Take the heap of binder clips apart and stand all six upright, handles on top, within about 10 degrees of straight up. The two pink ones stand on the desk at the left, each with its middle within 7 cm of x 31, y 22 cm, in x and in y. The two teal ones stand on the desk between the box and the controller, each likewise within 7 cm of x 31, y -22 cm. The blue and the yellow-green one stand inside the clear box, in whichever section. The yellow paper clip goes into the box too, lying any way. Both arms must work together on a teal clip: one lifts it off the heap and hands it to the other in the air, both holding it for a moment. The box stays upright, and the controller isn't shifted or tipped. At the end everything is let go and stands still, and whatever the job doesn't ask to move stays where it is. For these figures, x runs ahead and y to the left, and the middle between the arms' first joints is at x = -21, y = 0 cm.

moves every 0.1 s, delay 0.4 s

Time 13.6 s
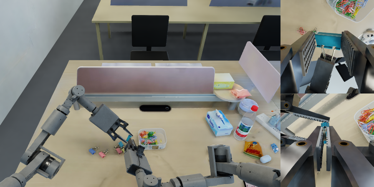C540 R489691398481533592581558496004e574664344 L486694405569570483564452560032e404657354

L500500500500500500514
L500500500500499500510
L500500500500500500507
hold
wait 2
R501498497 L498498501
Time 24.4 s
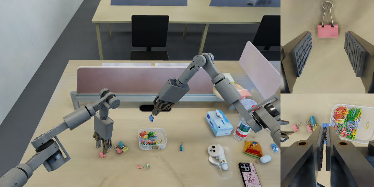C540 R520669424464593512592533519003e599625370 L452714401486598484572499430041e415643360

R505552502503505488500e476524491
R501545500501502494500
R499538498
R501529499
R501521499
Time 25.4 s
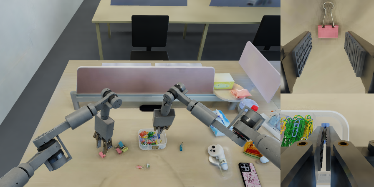C540 R526712429498597526600500507003e587638366 L453714401486598484571499430041e416642360

hold
hold
hold
hold
hold
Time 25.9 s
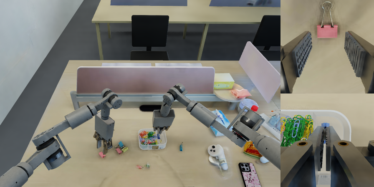C540 R526713429498597526600500507003e587638365 L452714401486598484571499430041e416642361

R500500500500500500514 L500504500
R500500500500500500512 L499508500
R500500500500500500509 L498515499
L498520499
R500495499 L498516499
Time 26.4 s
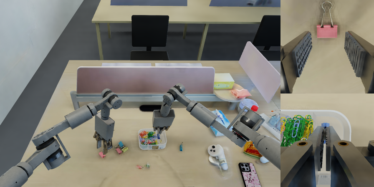C540 R526713429498597526600500507005e587638365 L453714401486598485571499430041e416642361

R500491498 L498511499
R500484496 L499506499
R501479494 L500502499
R500485497 L500501500500500500495
R500493500 L500500500500500500495
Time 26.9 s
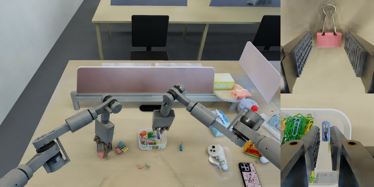C540 R526712428498597525600500508013e588637366 L452721401486598485571499430041e416644359

R500497500 L500500500500500500495
L500500500500500500492e497496502
L500500500500500500495e497496502
L498500501500500501492
L501500499500500500492
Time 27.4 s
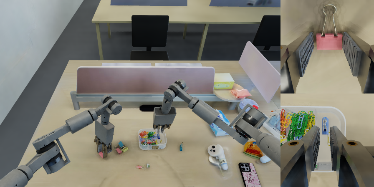C540 R526706426498597525600500508013e589636367 L452722401486598485571499430036e416645359

L501500499500500500495
L500500500500500500495
L500500500500500500506
hold
hold
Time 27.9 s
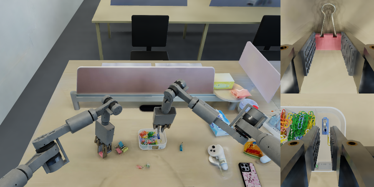C540 R526706426498597525600500508013e589636367 L452722401486598485571499430030e415644359

L500496501
L500491501501500499500
L498489502508500493500
L496488503513500488500
L490495504519499482500
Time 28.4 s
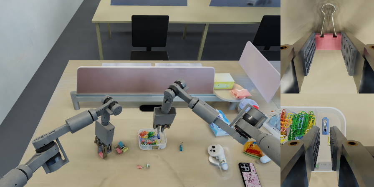C540 R526706426498597525600500508013e589636367 L452722401485598484571499430030e411646359

L489500505524499477500
L485503501524499476500
L485503501525499476500
L484504500524498476500
L484505498523498476500
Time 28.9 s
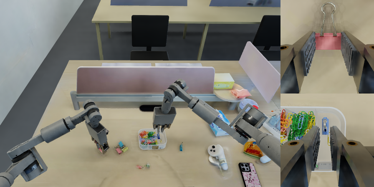C540 R526706426498597525600500508013e589636367 L451716404513598516572502430030e386657347

L484506498523499477500
L484507497523499477500
L485511498519498479500
L487514498515498483500
L492514499509499490500
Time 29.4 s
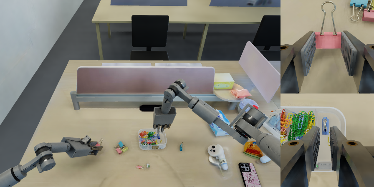C540 R526706426498597525600500508013e589636367 L446714408553561559573502432030e356675309

L496518498503500497500
L500511499
L500506500
hold
hold
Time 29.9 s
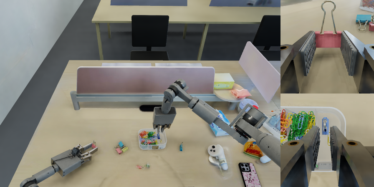C540 R526706426498597525600500508013e589636367 L441718408564527572575500434030e352678287

hold
hold
L500500500500500500515
L500500500500500500515
L500500500500500500512
hold
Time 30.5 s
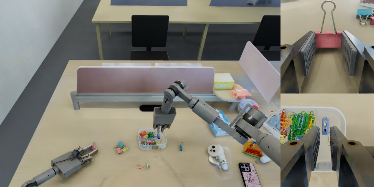C540 R526706426498597525600500508013e589636367 L440720408564528572575501434030e352678287

hold
hold
hold
L497497497
L495495494
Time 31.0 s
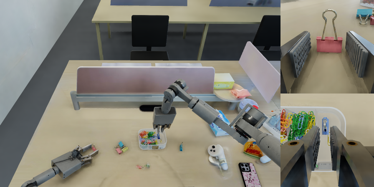C540 R526706426498597525600500508013e589636367 L440720408564528572575501434044e351678286

L489490488
L485485484
L490478486495501505500
L497472489491501510500
L514464498486502517500
L528466503480503524500
L544470509479505526500e537480631
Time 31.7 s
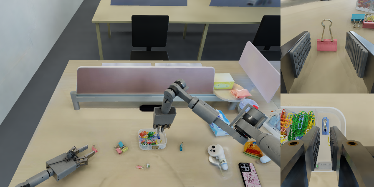C540 R526706426498597525600500508013e589636367 L436715401563534570574500433044e348675288

L553479512477507528500e566465646
L558486514477508528500e591452632
L559491515479507525500
L547507511480507522500
L538517508480507520500
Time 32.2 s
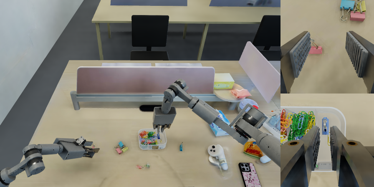C540 R526706426498597525600500508013e589636367 L450706401541580543569502428044e361667321

L522516504486503514500
L514508502494501507500
L505505501497501503500
L502501499
hold
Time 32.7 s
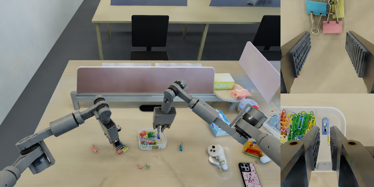C540 R526705426498597525600500508013e589636367 L472711405509599504560498420044e403646360

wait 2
L500504500
L500508501501499500500
L501513501
L501518500501499499500
L500515500
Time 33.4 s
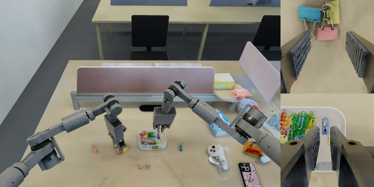C540 R526705426498597525600500508013e589636367 L473713406506600502559498420044e411643360

L499512499
L500507499
L500504499
L500502500500500500495
L500501500500500500495
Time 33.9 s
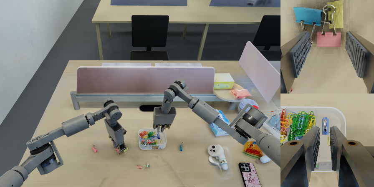C540 R526705426498597525600500508013e589636367 L473720406507600503561498421044e410646359

L500500500500500500495
L500500500500500500492
L500500500500500500495
L500500500500500500492
L500500500500500500492
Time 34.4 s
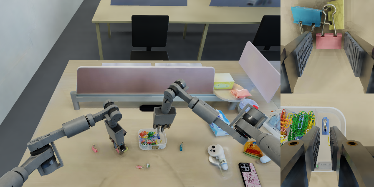C540 R526705426498597525600500508013e589636367 L473721406507600503561498421038e410647359

L500500500500500500495
L500500500500500500492
L501500500500500500495
L500500500500500500495
L500500500500500500506
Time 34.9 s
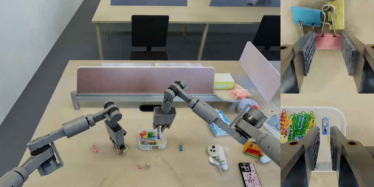C540 R526705426498597525600500508013e589636367 L473721406507600503561498421030e410647359

hold
hold
hold
L500495500
L500490500
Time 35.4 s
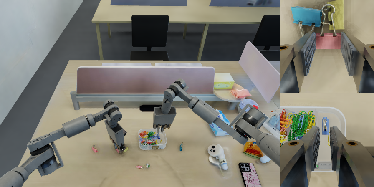C540 R526705426498597525600500508013e589636367 L473721406507600503561498421030e410647359

L497484499503499497500
L495479498506499494500
L488488494513497487500
L483497491520495481500
L476505486522494478500
L475507484523494475500
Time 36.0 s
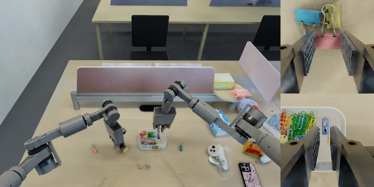C540 R526705426498597525600500508013e589636367 L472714405511599508561500421030e401651354

L473510482522495475500
L472512481521495476500
L472513481520495476500
L473515481518495476500e497522383
L478520485512496483500
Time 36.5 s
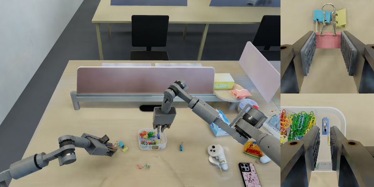C540 R526705426498597525600500508013e589636367 L464712402548570552570505428030e368672322

L485521490507497490500
L494514496503498495500
L498511499
L500505500
L500502500
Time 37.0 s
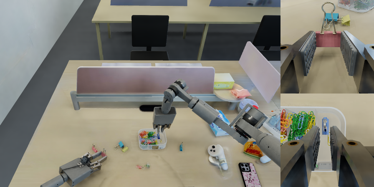C540 R526705426498597525600500508013e589636367 L454717395563528572575501434030e360684276

hold
hold
hold
hold
L500500500500500500515
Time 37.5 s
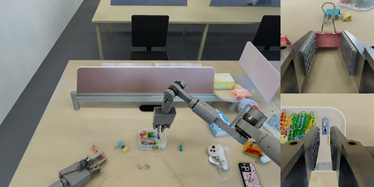C540 R526705426498597525600500508013e589636367 L453720394563528572576499435030e363685272

L500500500500500500515
L500500500500500500512
hold
hold
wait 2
L497497497
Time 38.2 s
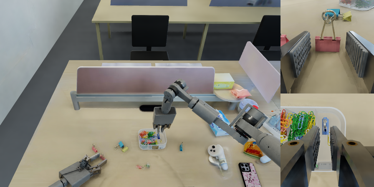C540 R526705426498597525600500508013e589636367 L453720394563528572576499435044e362685272

L494495495
L489490489
L485485484
L491481489496502506500
L498477497492503512500
L515474513487506519500
L528479526482508525500
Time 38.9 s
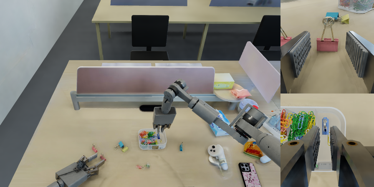C540 R526705426498597525600500508013e589636367 L449715390563528572576499434044e358681277

L537479536483511526500
L540485541482512526500
L541490543481512526500
L542492542481512524500
L535499534483510520500
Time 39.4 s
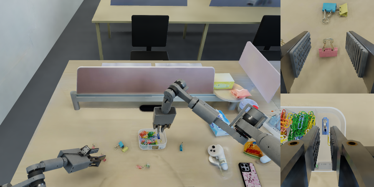C540 R526705426498597525600500508013e589636367 L456709397550571550567504426044e356665316

L528504526485508516500
L516504514492504509500
L509499506498501503500
L502501501
hold
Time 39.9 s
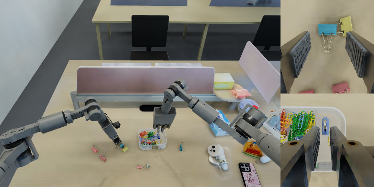C540 R526705426498597525600500508013e589636367 L473712415519598509549498413044e392639362

hold
hold
L501504500
L501508500499500500500
L501515499498499500500
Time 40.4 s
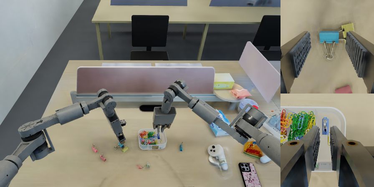C540 R526705426498597525600500508013e589636367 L475712416517598506548498412044e406635364

L502520499497499500500
L502516499
L501511500
L501506500500500500495
L500502499500500500495
L500501500500500500495
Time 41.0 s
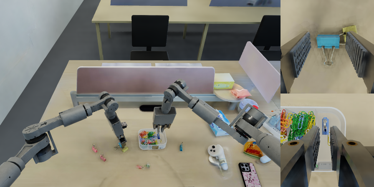C540 R526705426498597525600500508013e589636367 L476718416517598504549495413044e408637364

L500501500500500500492
L499500500500500500495
L500500500500500500492
L500500500500500500492
L500500500500500500495
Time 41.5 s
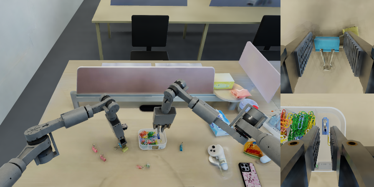C540 R526705426498597525600500508013e589636367 L476720416517598504549495413036e409638363

L500500500500500500492
L500500500500500500495
L499495500500500500495
L499490500500500500495
R492497492506504502510 L501482499499495498506
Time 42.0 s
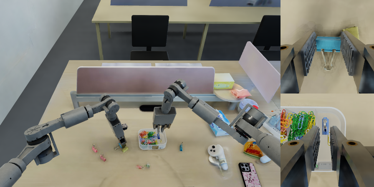C540 R526705426498597525600500508013e589636367 L477720416517598504548495413030e409638363

R485493484511508505510 L502475498497491496500
R474489471518512509508 L504476496492479491500
R465485462525516512500 L507479494488468487500
R459483456526514515500 L507483492484464486500
R457482455526514517500 L507484491481462485500
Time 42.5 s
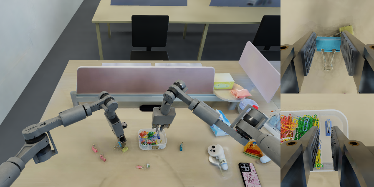C540 R522703423496594534600504501020e589640364 L476714415519598502554491416030e406637363

R457483454526512520500e465542463 L508484491478463485500
R456483452526510521500e462539458 L507485491476465486500
R462487457521508519500 L507485491474466487500
R466488463518506516500 L508485491471467488500e489521488
R481494477511504509500 L506486492474472490500e493519489
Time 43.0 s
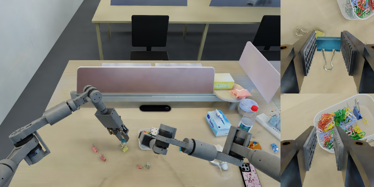C540 R503692403489561578589541480021e582657352 L481703410547588494586453479030e395641362

R490499488504500503500 L507487493477477491500
R498499497e496495503 L503493496486487494500
Re497493506 L501498498495496497500
hold
hold
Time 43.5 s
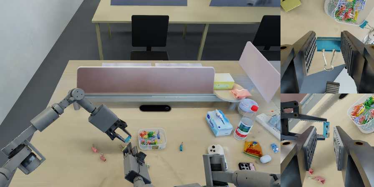C540 R490686388487533593574566487021e568668338 L485695406569571488565445553030e389649357

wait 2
R500502504
R499503509
R499505516500499499495
R499507521499498498495
R500506519499499498495
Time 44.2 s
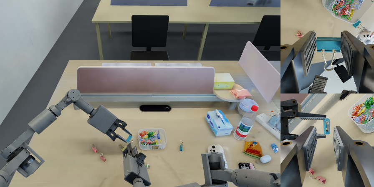C540 R490687388486534593574566487021e568667339 L485694406572569488561446558030e388651356

R500504515500500499495
R500503508501500500495e500493507
R500501503e499493507
R499499501500500499495
R500500500500500500495
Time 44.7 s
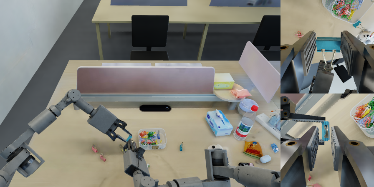C540 R489690397485535593575565488015e570665342 L485694406572569488561446558030e388651356

R500500500500500500495
hold
hold
hold
R500500500500500500508
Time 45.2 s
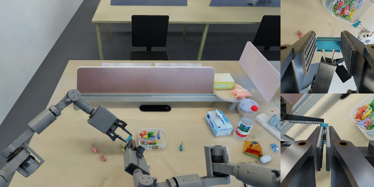C540 R489691397486535593576564488003e570663344 L485694406572569488561446558030e388651356

hold
hold
hold
L500500500500500500514
L500500500500500500512
L500500500500500500509
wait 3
R501498497 L497497501
R502496494 L495495501
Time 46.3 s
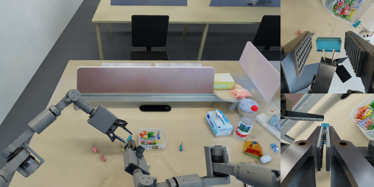C540 R489690398485535593576564488003e571663344 L485694406572569488561446558041e387651356

R508495490498499499500 L490493502500499502500
R514494487496499498500 L487492503500499505500
R530501493489498493500 L491505504502498515500
R544509498483497488500 L495518504503496524500
R555512505480496487500 L500527502504496530500
R559515506477495486500e549478526 L502533503505495534500
R561515508477495487500e552475523 L504531502505495533500
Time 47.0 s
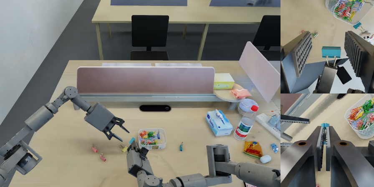C540 R497690392486545588580558483003e577662347 L480694407564577490565454561041e390647358

R561514509478494487500 L505529502505495532500
R562515508477493488500 L505520501504497522500e561490493
R562515508476493489500 L504510500503499512500
R556517507479494491500 L501505500501499505500
R548519506482495493500
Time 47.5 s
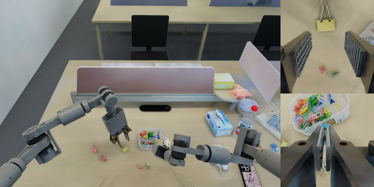C540 R528699393495581559594524476003e600652358 L480711408508600500574494567041e412637363

R530521504489497495500
R513521503496499498500
R504515500
R502509499 Le499494503
R500505499 Le499493503
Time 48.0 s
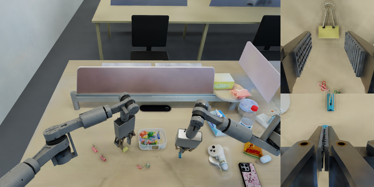C540 R553708397504596527599501483001e619644360 L481714408497600502574501567041e427635361

R500502499 L498499502
hold
hold
hold
hold
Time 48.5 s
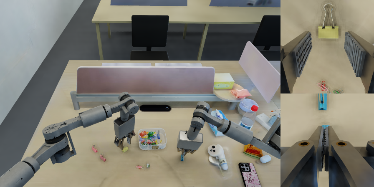C540 R554713397504597526599501484001e621645359 L480714408497600502574501568041e426634362

hold
hold
hold
hold
R500500500500500500496
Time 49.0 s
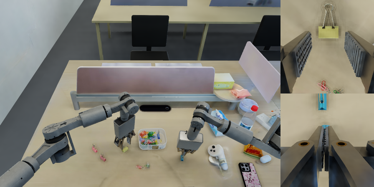C540 R554713397504597526599501484001e621645359 L481713408497600502574501568041e426633362

hold
R500500500500500500515 L500505500
R500500500500500500515 L500509501501500501500
R500500501500500500513 L499515501
R500500500500500500505 L499521500502500501500
R500495499 L499517500
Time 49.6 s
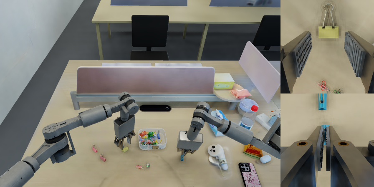C540 R554713397504597526599501484004e621645359 L481714409498600502574500568041e426634361

R500490498 L499512499
R499484496 L499507500
R499479495 L499503499
R499485498 L500501500500500500495e500494502
R499493500 L500501500500500500495e500493503
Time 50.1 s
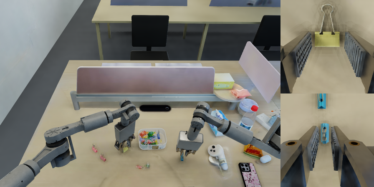C540 R554712395504597525599500484016e621645359 L480722409496600505573500568041e427637360

R500497500 L498500501500500501495
R500499500 L500500500500500501492
L501500500500500500495
L500500500500500500492
L500500500500500500492
